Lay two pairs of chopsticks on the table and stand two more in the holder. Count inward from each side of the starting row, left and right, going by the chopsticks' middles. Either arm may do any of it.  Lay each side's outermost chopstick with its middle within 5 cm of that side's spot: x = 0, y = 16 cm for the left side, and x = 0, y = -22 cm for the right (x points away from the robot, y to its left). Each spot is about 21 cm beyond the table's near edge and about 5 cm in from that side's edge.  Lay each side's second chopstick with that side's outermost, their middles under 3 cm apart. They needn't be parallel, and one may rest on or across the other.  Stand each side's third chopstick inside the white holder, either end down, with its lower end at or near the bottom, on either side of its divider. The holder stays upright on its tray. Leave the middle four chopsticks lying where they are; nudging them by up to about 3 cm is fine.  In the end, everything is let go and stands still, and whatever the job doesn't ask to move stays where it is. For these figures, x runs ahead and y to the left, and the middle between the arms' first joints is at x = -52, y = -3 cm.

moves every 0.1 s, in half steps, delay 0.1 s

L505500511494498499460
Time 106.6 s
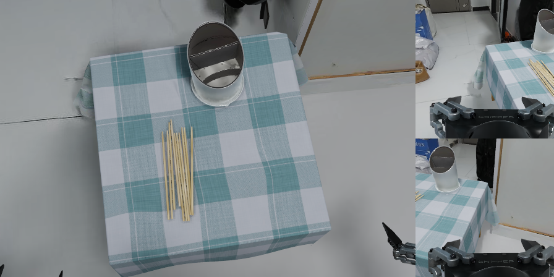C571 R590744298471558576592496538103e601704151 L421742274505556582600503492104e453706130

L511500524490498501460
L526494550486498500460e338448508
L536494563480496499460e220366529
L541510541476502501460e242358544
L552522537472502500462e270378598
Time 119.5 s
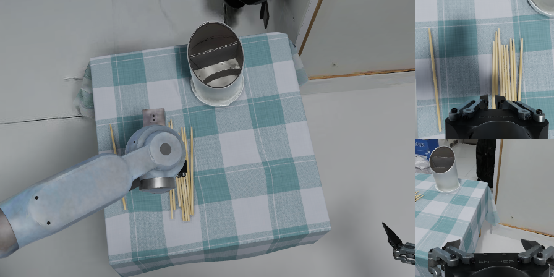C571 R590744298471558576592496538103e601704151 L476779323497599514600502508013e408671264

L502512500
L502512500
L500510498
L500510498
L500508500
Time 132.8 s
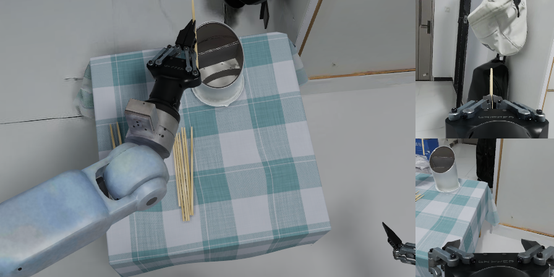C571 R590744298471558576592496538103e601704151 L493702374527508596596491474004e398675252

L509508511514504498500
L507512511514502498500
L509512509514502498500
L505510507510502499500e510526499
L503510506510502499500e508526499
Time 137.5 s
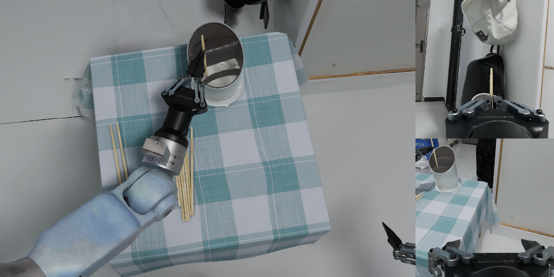C571 R590744298471558576592496538103e601704151 L497734375530490595595494469004e412706247

L502518498
L504516499
L504516499e512524485
L506514497e512526483
L502512498498500498517
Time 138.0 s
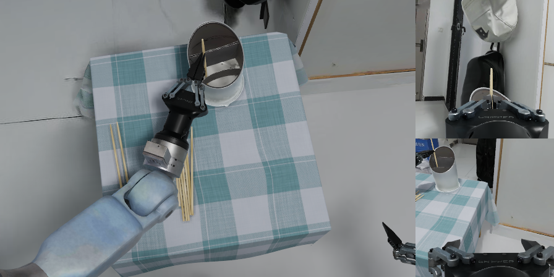C571 R590744298471558576592496538103e601704151 L497737375530490595595494469004e414710245

L504506499500500500517
L502504498500500500513
L504504499
L504504499
L502504498
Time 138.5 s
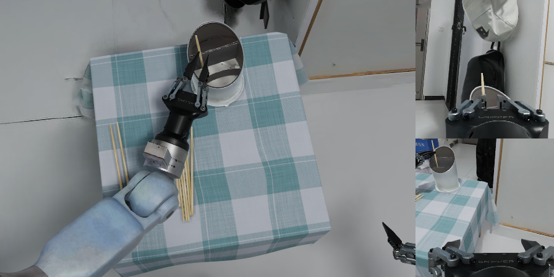C571 R590744298471558576592496538103e601704151 L497737375530490595595494469019e415711244

L504504499
L504504499
L502504498
L502504498
L502504498
L504504499
L504504499
L502502498
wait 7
R494500517498502500460 L499502490500500500511
R488500533494502499460 L495502479500500500511
R477496554492502499460e583510561 L485506462500500500508
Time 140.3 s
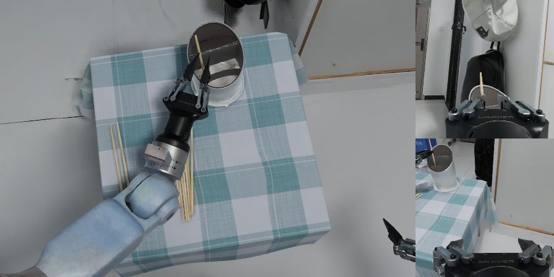C571 R590745300472560575593497537075e608703157 L496737373530490595595493469028e413711242

R473496567492504497460e677436587 L480508451e476512451
R470500563490502497460 L482510449e478516447
R465510552484500496460e667406634 L470506448498498500500
R467510556485502494476e628424651 L460502447496496501500
R464506560487502494489 L457502444496494501500
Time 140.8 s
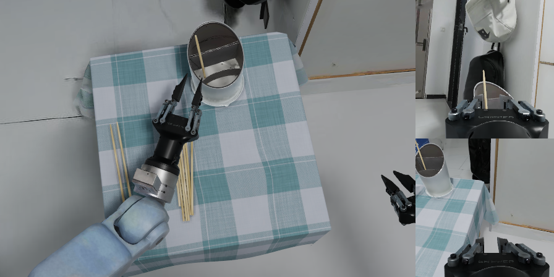C571 R582744317476568570594499533014e639691184 L489739361529491595595494471030e407712231

R462504558488504497500 L454498448498494502540e470496438
R461502556488504497500e540466646 L447498453496494501540e470496434
R459502555488504497500e530460649 L437498458494492501540
R479498538495502495500 L461496475498494500540
R474500533494504497500 L460494481496492501532
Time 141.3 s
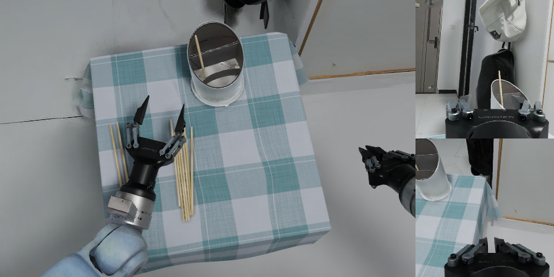C571 R574745328480575563596500529013e651684216 L478738351524494597597494476078e399709219

R457508537490506499500e482526596 L446490479494490501519
R446502546490504499500e478516612 L434490478492488503506e474480454
R448502542491504495500 L436492478492486503500e480484453
R441506537488506497500 L433490475492484503500
R440506529488504498500e458522593 L436492478492486503500
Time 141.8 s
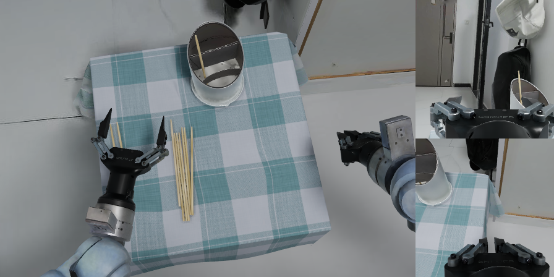C571 R561748336486582555597501524013e644690240 L461737345512502599599495488103e393703210

R440506525490504497500 L438490478494488503500
R435512520488506497500 L434490478492486503500
R430516513488506498500 L436492480492486503500
R436514510490506499500e445512572 L442488481494488503500e486476468
R433518502488506498500e447500570 L438490478492486503500e486476466
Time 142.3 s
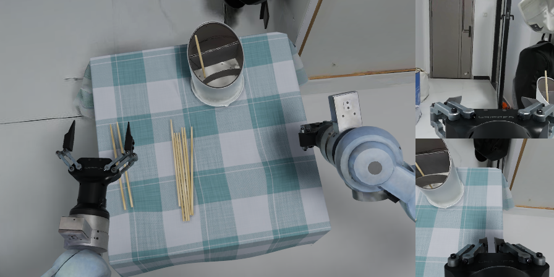C571 R546751340489587548598501519013e631698259 L447735341501508600600497499103e388695204

R435518502488506497500 L434492478492484503500
R430520497488506497500 L440490480494488503500
R432522493486506496500e438500559 L444492481494490501500
R433524491486506498500e442486559 L442492481494490501500
R466512502494504497500 L467494490496494501500
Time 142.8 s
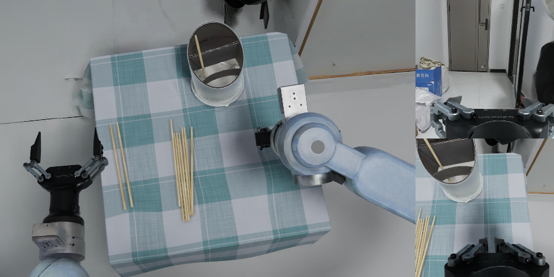C571 R528756338493593537599501514013e616700274 L431733336490514598599499511103e384688197

R462516495494502497500 L475494493498496502500
R449524492490506497500e452478546 L473496491498494502500
R431528489486506498500e439470555 L463494489498492502500
R464514501492504497500 L479496493
R464518501494504497500 L486496496
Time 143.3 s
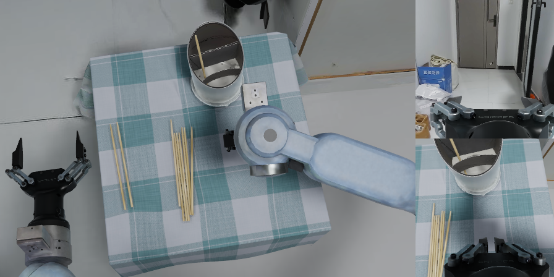C571 R515761336496596529599501510013e602695285 L423732333484517597599500516103e382682195

R448526493490506497500e445484533 L490498497498498502500
R433532486486506498500e430478540 L488498497
R464518501494504497500 L492498497
R466524500494504497500 L494498499
R456528496492504497500e451480524
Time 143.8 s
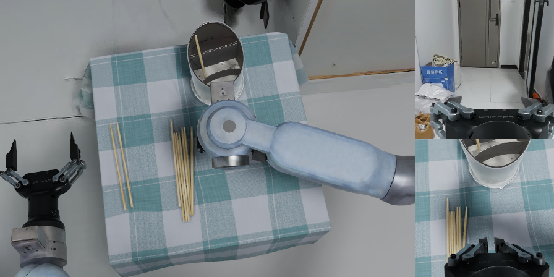C571 R504767334499597522600500507013e591693291 L422731333484518597599501517103e382681195

R453528492492504499500e448472526
R475516505496504498500
R482518502
R480518499496502498500e474476515
R482520498e478468517
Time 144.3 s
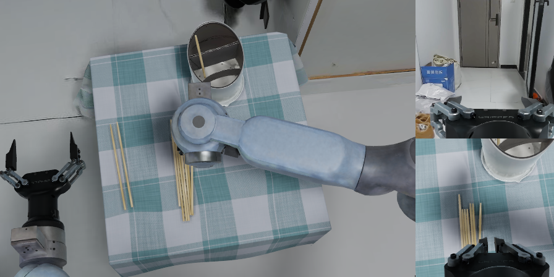C571 R494773331500599516600499504013e581690295 L422731332483518597599501517103e382681194

R491512507
R494510501
R490508499498502500500
R492508499e489480509
R494510499e491476511
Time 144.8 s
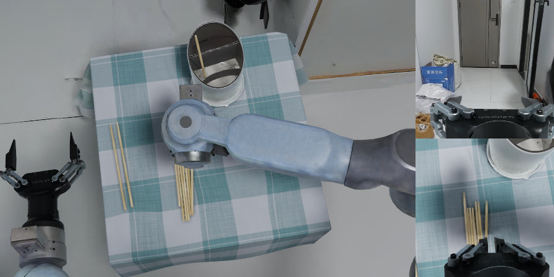C571 R491776331501599515600499503013e577687297 L421731332483518597599501517103e382681194

R497508506
R494508501
R496506499
R498504500
hold
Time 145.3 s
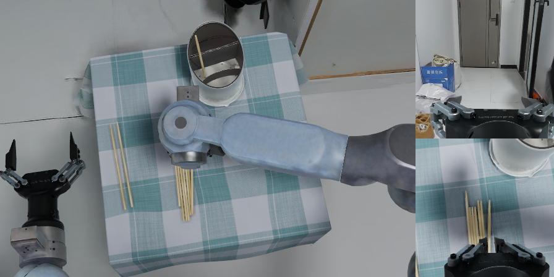C571 R491777332501599515600498503013e576684298 L421731332483518597599501517103e382681194

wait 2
R500506498
R502510500498502500500
R502510500
R502510500
R500508498
R500508498
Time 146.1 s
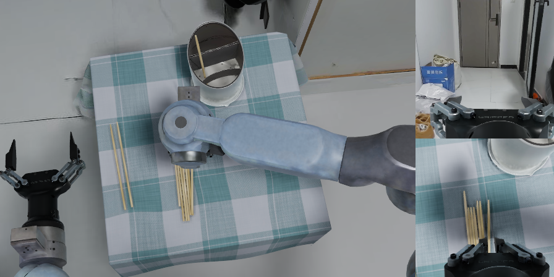C571 R491779332501599515600498502013e575685298 L421731332483518597599501517103e382681194

R500508498
R500510498e498492504
R500510500e498492504
R499504504
R500504502
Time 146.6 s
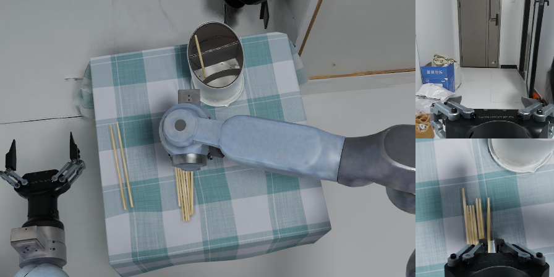C571 R491781332501599514600498502013e575685298 L421731332483518597599501517103e382681194

R500506502
R500508500
R500510500
R500500500
R500500500
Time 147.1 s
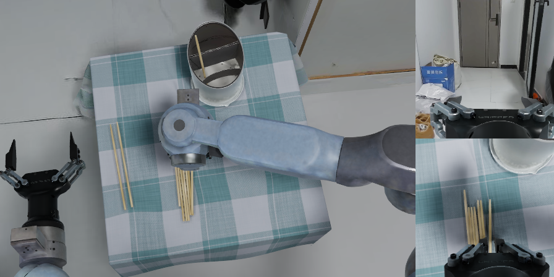C571 R490781333501599515600499502013e574685298 L421731332483518597599501517103e382681194

R500498500
R500498500
R500500498
R500500498
R502500498500500500495
R502500496500500500495
R502500498500500500493
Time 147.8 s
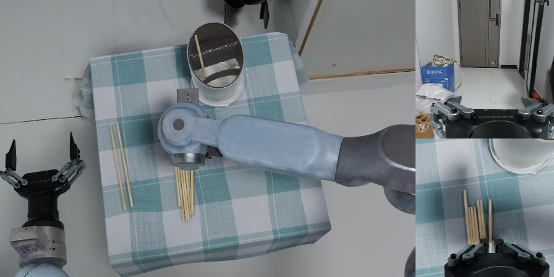C571 R490781332501599515600499502007e574685298 L421731332483518597599501517103e382681194

R502500498500500500495
R502492500500500500495
R502484500
R502470500
R502458502
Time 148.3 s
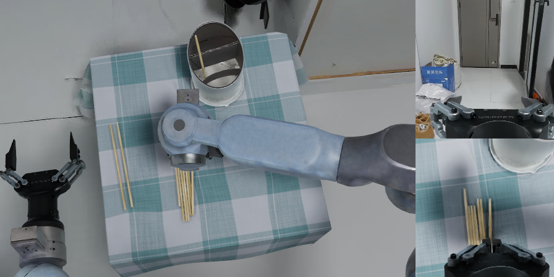C571 R491779332501599515600498502003e575684298 L421731332483518597599501517103e382681194

R499470504502500500504
R499486504
hold
hold
hold
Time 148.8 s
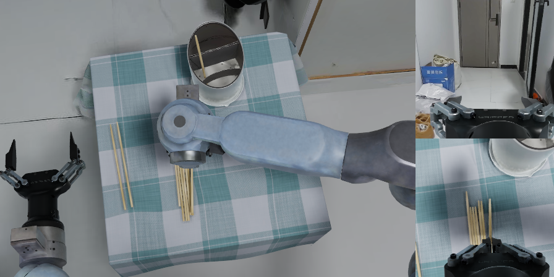C571 R491775332501599515600498502003e577682298 L421731332483518597599501517103e382681194

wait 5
R515496506
R533492510
R552490517
R560488518
R562488520
R562490520
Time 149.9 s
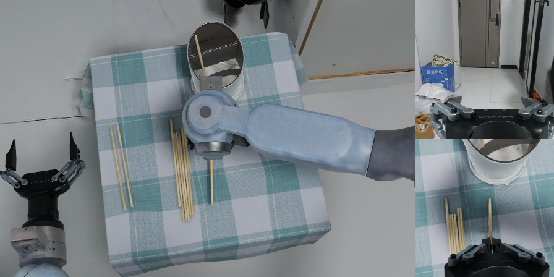C571 R504773337502599516600498502003e587680297 L421731332483518597599501517103e382681194

R562494520
R564498520
R564500520
R566502520
R568502521
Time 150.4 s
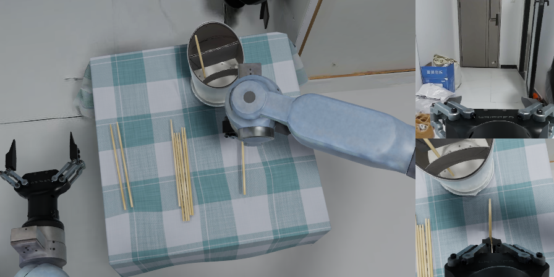C571 R521772342501599516600498502003e600677294 L421731332483518597599501517103e382681194

R566508520
R564514520
R562518518
R545516510
R535518506
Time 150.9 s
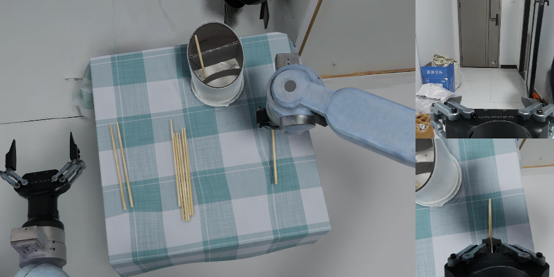C571 R536774347501599516600498502003e609675290 L421731332483518597599501517103e382681194

R530518506
R535520506
R528516505
R522514503
R518512502e506488501
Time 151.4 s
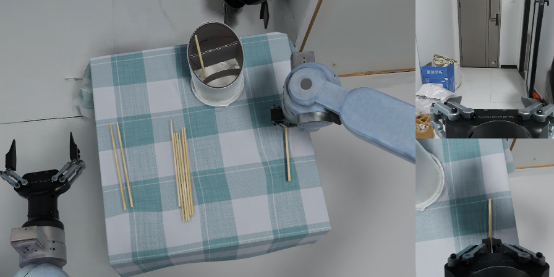C571 R543777350501599516600498502003e613675289 L421731332483518597599501517103e382681194

R514512500e504484502
R512506503
R508508503
R504510501
R504514499
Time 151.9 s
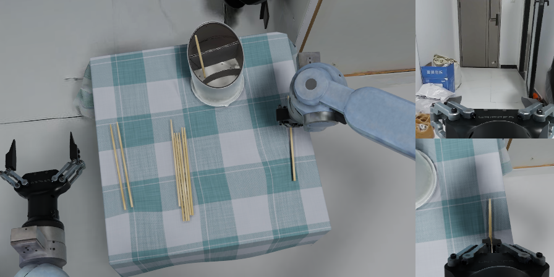C571 R545779350501599516600498502003e613674289 L421731332483518597599501517103e382681194

R502514498
R502510498498500502514e495488505
R498506498498500502509e495484507
R500500500500500500506
R496500499
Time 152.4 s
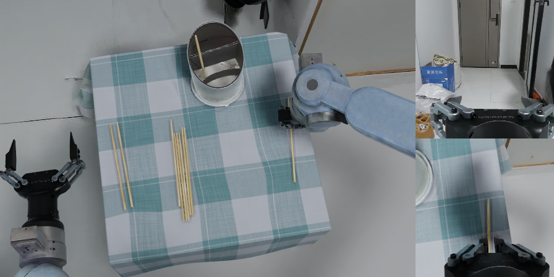C571 R546781350501599515600499502012e613672289 L421731332483518597599501517103e382681194

R496502498
hold
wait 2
R496490499
R496480498
R471468488
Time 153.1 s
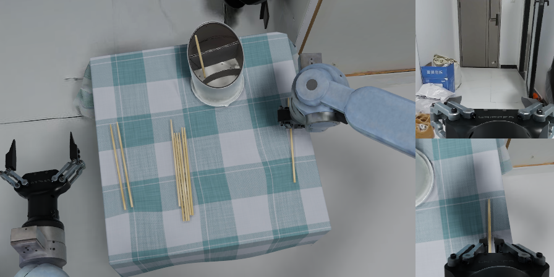C571 R546780350501599515600499502012e613672289 L421731332483518597599501517103e382681194

R448462479500498500500
R427472475
R425486472500494500500
R431494471
R429496471500496500500
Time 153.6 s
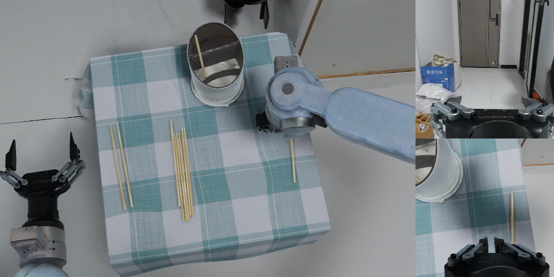C571 R531774344501599515600498504012e606671293 L421731332483518597599501517103e382681194

R429498471500496502500e462524511
R429500469500494502500e463528509
R431502469
R429502469500496500500
R431502469498496500500
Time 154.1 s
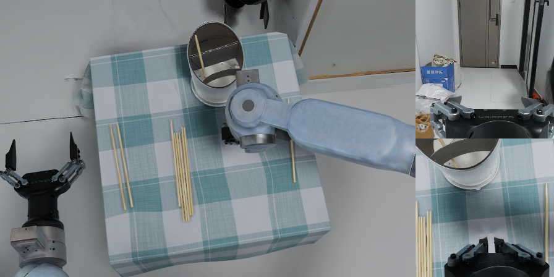C571 R513774337500599516600499508012e596675296 L421731332483518597599501517103e382681194

R435506472498496500500
R437508474
R441510474500498500500
R460508483e470520500
R471508486e476520499
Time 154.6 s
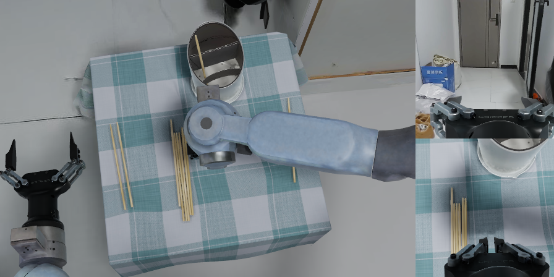C571 R498775331500599516599499511012e584678299 L421731332483518597599501517103e382681194

R473508489498500500500
R470506486
R477506491
R483506492
R487504492
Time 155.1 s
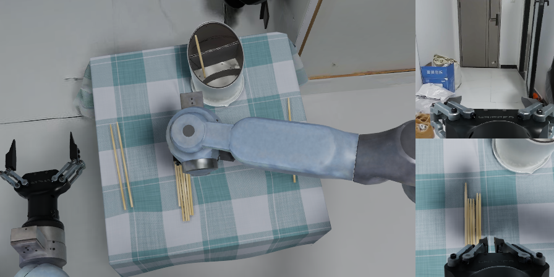C571 R492776329500599515599499511012e579681299 L421731332483518597599501517103e382681194

R489504493500498500500
R489504493
R491504495
R493508495
R496512498
